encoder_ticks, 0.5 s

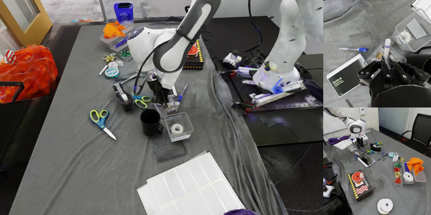R joints 6 35 1 -110 12 128 26, 537 100 60, -30 15 -94, 49 87 -2, 18. Camera 607 599 679, -6 -61 -79, -100 10 0
2117,2441,2055,799,2189,3502,2342,18

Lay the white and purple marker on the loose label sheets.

2115,2426,2056,786,2204,3502,2333,0
